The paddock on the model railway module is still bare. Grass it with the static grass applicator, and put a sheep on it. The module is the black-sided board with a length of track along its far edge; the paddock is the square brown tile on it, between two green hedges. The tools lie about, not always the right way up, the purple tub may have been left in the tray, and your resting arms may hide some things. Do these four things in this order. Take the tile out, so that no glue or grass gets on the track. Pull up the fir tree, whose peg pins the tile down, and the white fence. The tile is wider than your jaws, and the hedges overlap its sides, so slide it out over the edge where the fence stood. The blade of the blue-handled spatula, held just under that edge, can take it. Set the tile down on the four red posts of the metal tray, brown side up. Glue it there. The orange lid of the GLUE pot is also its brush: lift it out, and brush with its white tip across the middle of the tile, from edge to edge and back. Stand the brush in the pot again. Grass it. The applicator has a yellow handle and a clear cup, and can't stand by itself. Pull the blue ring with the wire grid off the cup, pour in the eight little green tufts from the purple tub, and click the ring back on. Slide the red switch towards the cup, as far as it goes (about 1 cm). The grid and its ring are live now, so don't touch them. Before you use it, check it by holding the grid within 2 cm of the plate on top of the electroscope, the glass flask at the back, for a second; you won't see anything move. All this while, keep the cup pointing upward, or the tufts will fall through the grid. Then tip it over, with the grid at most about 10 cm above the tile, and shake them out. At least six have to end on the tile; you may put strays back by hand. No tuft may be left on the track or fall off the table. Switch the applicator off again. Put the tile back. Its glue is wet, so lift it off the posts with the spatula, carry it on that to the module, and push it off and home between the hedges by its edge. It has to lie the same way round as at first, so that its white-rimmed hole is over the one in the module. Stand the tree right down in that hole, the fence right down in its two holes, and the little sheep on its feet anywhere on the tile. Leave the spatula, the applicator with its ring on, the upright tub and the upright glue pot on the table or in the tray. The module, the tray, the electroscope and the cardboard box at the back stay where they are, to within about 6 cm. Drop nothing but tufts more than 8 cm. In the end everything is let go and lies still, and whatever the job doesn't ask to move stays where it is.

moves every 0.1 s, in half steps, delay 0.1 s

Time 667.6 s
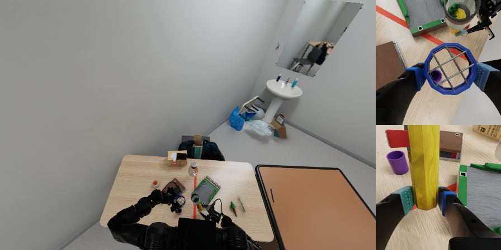C546 R525782322420534550552499585030e582730262 L495748323562578508538480410061e423704282

L551466523496494494490
L563460527496494489490
L544470520500496491490
L536484513498498495490
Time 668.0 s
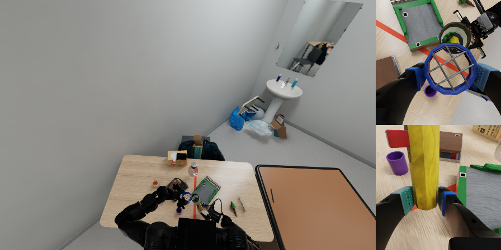C546 R525782322420533550552499585030e582731262 L505742327566575509540475412061e428710288

L535494511497498496490
L537494512e532536516
L530496508499498497490e529534510
L526496506498496495490
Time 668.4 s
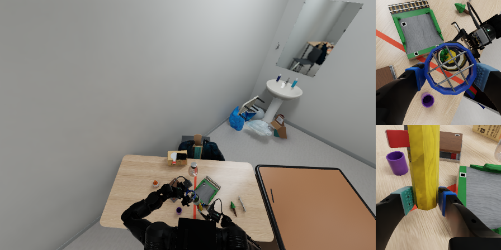C546 R525782322420533550552499585030e582731262 L511741330567574509541473413061e432715292

L513502500
L509504500
L509508500498500499490
L512510499
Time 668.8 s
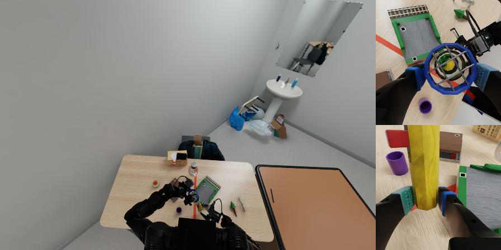C546 R525782322420533550552499585030e582731262 L513741330568573509542472413061e435717293

L512512499498498499490
L512508499e513520496
L507506499e512516495
hold
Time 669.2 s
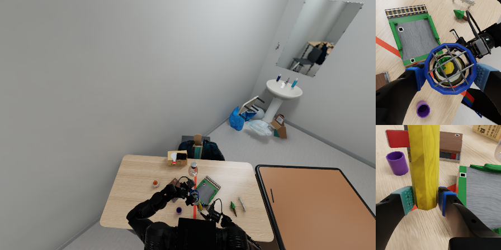C546 R525782322420533550552499585030e582731262 L515743330568573509542471414061e437719293

hold
hold
hold
L495504497497500501490
L494508495495502502490
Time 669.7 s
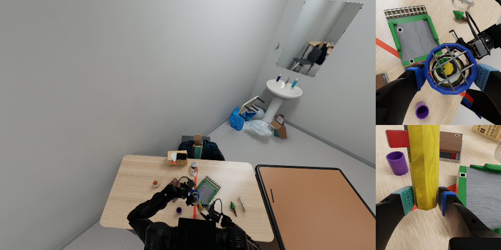C546 R525782322420533550552499585030e582731262 L516743330569572509542470414061e437720292

L493512492
L499514493
L503514495
L506514496
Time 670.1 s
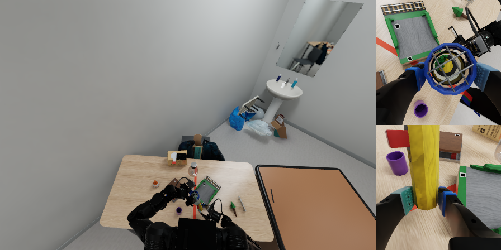C546 R525782322420533550552499585030e582731262 L515745329568573507542469415061e437721292

L506514496
L504512496
L504512496e507512490
L506514496e507514490
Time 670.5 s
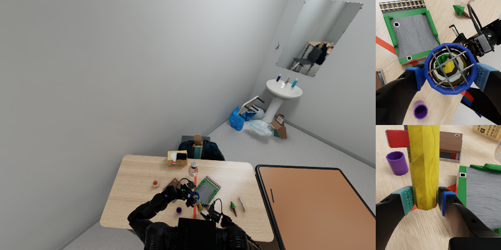C546 R525782322420533550552499585030e582731262 L516747328568573507542470414061e438722291

L506510496
L505512494
R497496501 L505514494
R498496499 L505512494
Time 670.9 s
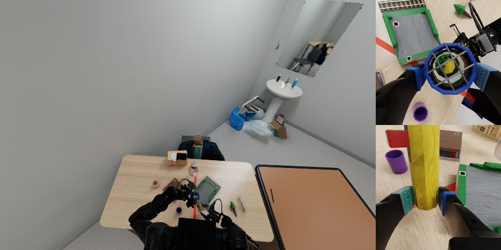C546 R525782322420534550553499585030e582731262 L517749328568573507542470415061e439723290

R498498499 L505512494
L506518492
R496498500 L500500500500500500490
R494494499 L500500500
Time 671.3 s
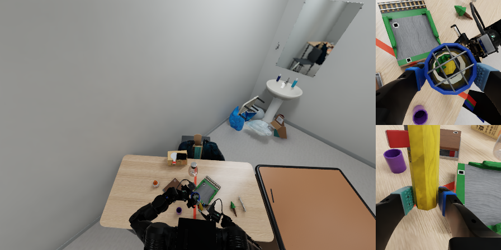C546 R526783323421535550553499585030e582730262 L518750328569572509542470415061e439724290

R494494499
R496498498 L498504499
R496498498 L498504499
R496498498 L498504499499500502523
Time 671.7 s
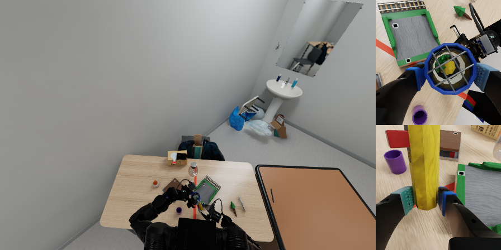C546 R525783323421534550553499585030e582731262 L518750328569572508542470414061e439724290

R496498498 L498504499499500502523
L498504499500500500520
R513514502496502494490
R513512502498502495490
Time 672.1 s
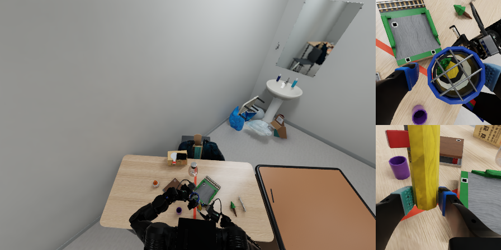C546 R523781322419531549552498586030e581731262 L517750328569572508542470414082e439724290

R508508502
R504504500
hold
hold
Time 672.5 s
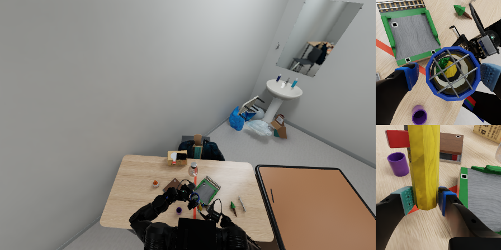C546 R524782322419532549552499585030e581731262 L518750328569572508542469415082e439723290

L488486501
L478472500502500501500
L462460499
L453456495503496499500
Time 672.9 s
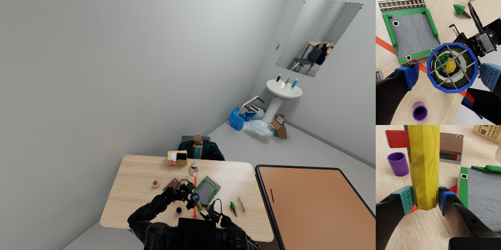C546 R524782322419533549552499585030e581731262 L515748327569572508542469415082e437722289

L445454499507488495500
L440454499511484492500
L457474496506488496500
R484500492497500501490 L453478495507484495500e464460451
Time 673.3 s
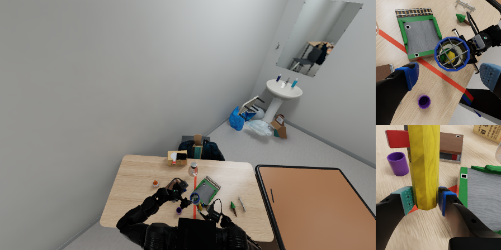C546 R524782322419533550552498585030e581731262 L504738328571568518548473417082e427712281

R466500483496500503490 L446468496511476487500e453428438
R470498483 L456484494507482495500
R454500475495500506490 L458498486503484499500
R441502470494502504490 L453486490507478490500
